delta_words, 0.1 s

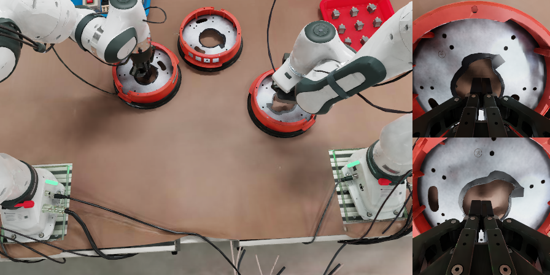R 263 1036 511, 1 100 1, -99 1 12, 0. L -209 1059 620, -1 100 0, 45 0 89, 0. Camera 1085, 0 94 34, 100 0 0

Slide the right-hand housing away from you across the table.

R left 8 down 20 tipnear 1 tipleft 1 L right 0 tipaway 0 close 1
